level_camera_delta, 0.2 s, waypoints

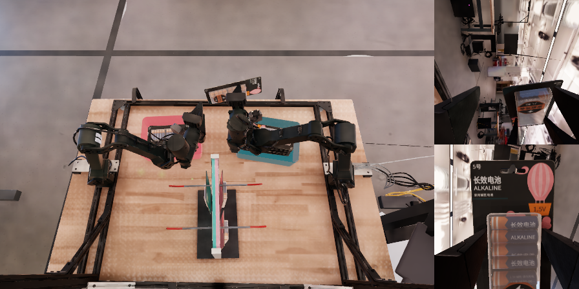R 66 757 551, 10 0 100, 16 99 -1, 56. L -68 807 510, 30 -6 95, -3 -100 -5, 79. Camera 1026, -1 91 42, 100 1 0

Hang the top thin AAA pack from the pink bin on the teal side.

R510497489500498499459 L496502498501506510501
